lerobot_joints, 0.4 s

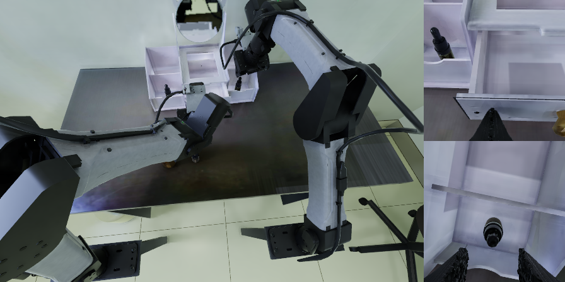R joints 10 140 137 -68 -1 -4, 541 -175 120, 33 9 -94, 24 -97 -1, 41. L joints -47 111 67 0 -44 -32, 407 9 106, 86 8 -51, 8 -100 -3, 0. Camera 55 1 568, 44 -8 -90, -9 -99 4
{"right_j1.pos": 10.1, "right_j2.pos": 139.8, "right_j3.pos": 137.4, "right_j4.pos": -67.7, "right_j5.pos": -1.3, "right_j6.pos": -3.6, "right_grip.pos": 44, "left_j1.pos": -47.2, "left_j2.pos": 111.5, "left_j3.pos": 66.8, "left_j4.pos": 0.3, "left_j5.pos": -43.7, "left_j6.pos": -32.0, "left_grip.pos": 0}

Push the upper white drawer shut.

{"right_j1.pos": 10.1, "right_j2.pos": 139.8, "right_j3.pos": 137.4, "right_j4.pos": -67.7, "right_j5.pos": -1.3, "right_j6.pos": -3.6, "right_grip.pos": 45, "left_j1.pos": -42.4, "left_j2.pos": 116.1, "left_j3.pos": 74.2, "left_j4.pos": 3.0, "left_j5.pos": -39.1, "left_j6.pos": -27.1, "left_grip.pos": 0}
